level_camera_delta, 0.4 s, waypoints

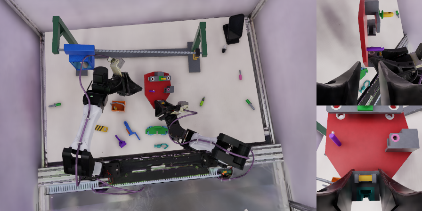R 19 1248 256, -30 8 95, 81 55 21, 38. L -83 1168 305, 79 47 39, 59 -75 -29, 27. Camera 1391, 1 98 19, 100 -1 0

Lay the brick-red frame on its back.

R499498500500500501462 L492505493496500502501
